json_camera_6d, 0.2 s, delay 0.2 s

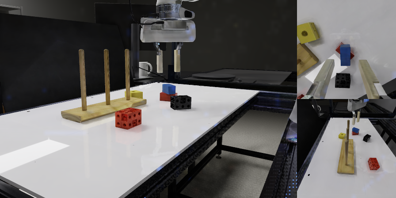R 73 -109 928, 1 98 21, 95 -8 31, 51. Camera 190, 0 -98 -20
{"arm": {"position": [0.073, -0.109, 0.928], "rotation": [-0.320, -0.195, 0.927, 0.947, -0.081, 0.310], "gripper": 0.051}}

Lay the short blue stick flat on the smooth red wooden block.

{"arm": {"position": [0.075, -0.109, 0.917], "rotation": [-0.323, -0.183, 0.928, 0.946, -0.068, 0.316], "gripper": 0.052}}
